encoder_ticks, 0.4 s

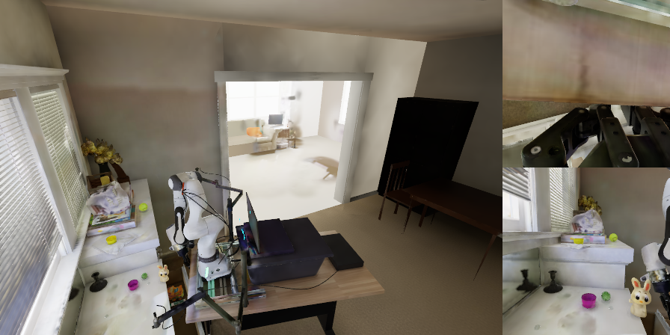R joints -67 32 11 -158 -46 161 -17, 137 -149 -304, -33 25 -91, -9 95 30, 20. Camera -70 1235 1011, -16 -91 -37, -98 18 0
1283,2414,2169,254,1526,3879,1851,20

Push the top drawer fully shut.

1286,2467,2166,287,1518,3922,1850,20
